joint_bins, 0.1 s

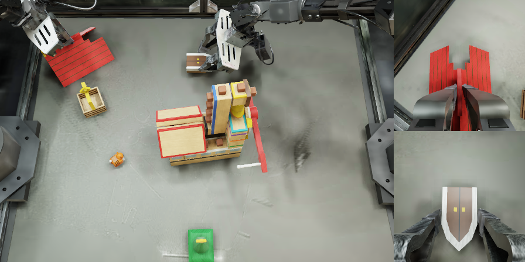R joints -35 27 8 30 33 122, 254 2 40, -1 51 -86, 100 2 0, 44. L joints 74 -13 51 -37 32 71, 287 325 78, 29 -41 -86, -82 -57 -1, 5. Camera -267 12 839, 38 0 -92, 1 -100 0

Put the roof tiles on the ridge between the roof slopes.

128 126 126 126 130 131 0 128 126 127 128 129 128 0
